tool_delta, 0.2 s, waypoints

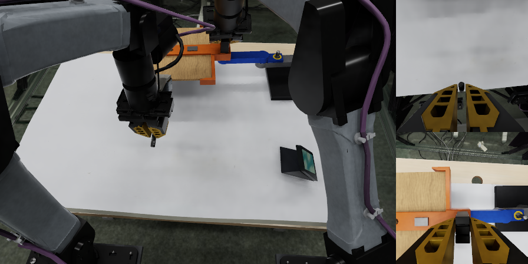R 53 419 580, 1 89 45, 100 -1 0, 20. L -103 459 333, 4 100 -9, 99 -5 -12, 8. Camera 556, -2 81 58, 100 3 0

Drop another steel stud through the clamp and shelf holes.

R501499502500500500486 L551500425495564513492
